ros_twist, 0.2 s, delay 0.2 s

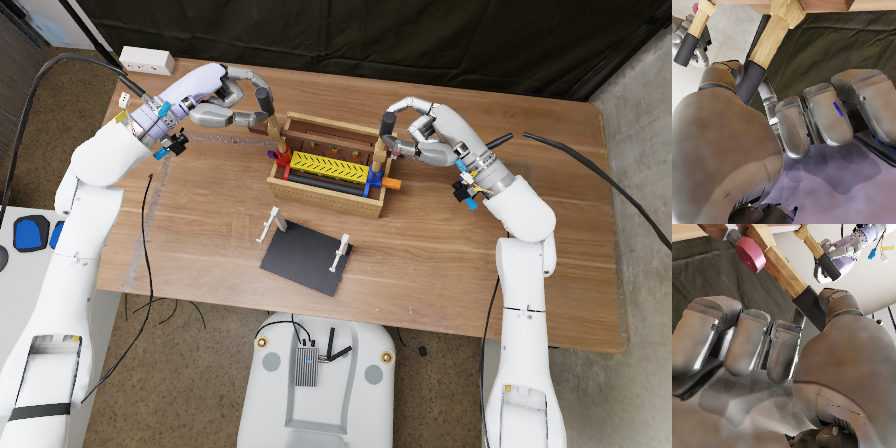R 656 -105 353, -6 97 -25, -100 -7 -3, 19, tips -60 -146 228, -58 -176 230, -30 -142 132, -10 -145 128, 10 -152 121. L 685 107 348, -6 -86 -51, 100 -9 3, 19, tips -53 159 213, -53 189 216, -24 158 120, -4 160 116, 15 166 107. Camera 337 -46 882, 26 2 -96, 8 -100 0

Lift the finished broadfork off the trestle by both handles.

right_twist: {linear: {x: 0.027, y: -0.002, z: -0.003}, angular: {x: 0.04, y: 0.14, z: -0.04}}
right_gripper: {position: 0.000}
right_thumb: {thumb_x: 0.000, thumb_y: 0.000, thumb_z: 0.000}
right_index: {index_x: 0.000, index_y: 0.000, index_z: 0.000}
right_middle: {middle_x: 0.000, middle_y: 0.000, middle_z: 0.000}
right_ring: {ring_x: 0.000, ring_y: 0.000, ring_z: 0.000}
right_little: {little_x: 0.000, little_y: 0.000, little_z: 0.000}
left_twist: {linear: {x: 0.029, y: -0.004, z: -0.007}, angular: {x: 0.02, y: 0.11, z: -0.01}}
left_gripper: {position: 0.000}
left_thumb: {thumb_x: 0.000, thumb_y: 0.000, thumb_z: 0.000}
left_index: {index_x: 0.000, index_y: 0.000, index_z: 0.000}
left_middle: {middle_x: 0.000, middle_y: 0.000, middle_z: 0.000}
left_ring: {ring_x: 0.000, ring_y: 0.000, ring_z: 0.000}
left_little: {little_x: 0.000, little_y: 0.000, little_z: 0.000}
